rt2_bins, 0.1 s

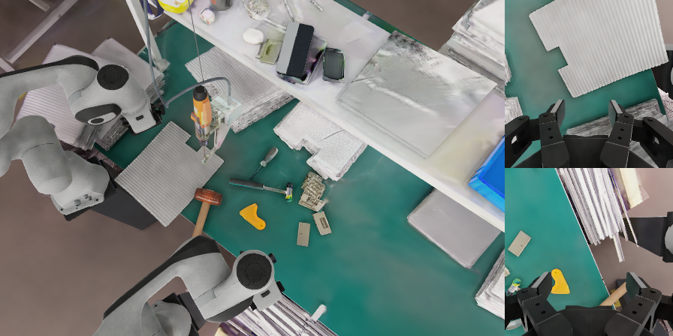R 327 -315 310, -1 2 -100, -100 5 1, 85. L 314 259 278, 4 7 -100, -99 12 -3, 52. Camera 325 -323 1369, 16 23 -96, 83 -56 0

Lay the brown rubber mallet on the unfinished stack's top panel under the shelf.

0 128 128 128 128 128 128 0 127 119 121 134 127 122 114
